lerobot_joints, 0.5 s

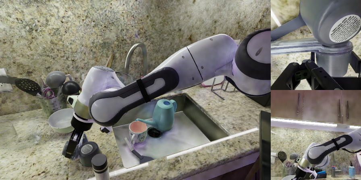R joints -17 78 45 -61 -29 143 -22, 809 202 61, 22 42 -88, -58 79 23, 62. Camera 377 427 592, 45 -72 -53, -84 -54 0
{"j1.pos": -16.9, "j2.pos": 77.8, "j3.pos": 44.5, "j4.pos": -61.5, "j5.pos": -29.2, "j6.pos": 143.0, "j7.pos": -22.1, "grip.pos": 71}

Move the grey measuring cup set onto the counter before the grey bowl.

{"j1.pos": -16.4, "j2.pos": 79.3, "j3.pos": 43.8, "j4.pos": -60.6, "j5.pos": -29.3, "j6.pos": 144.7, "j7.pos": -22.4, "grip.pos": 24}
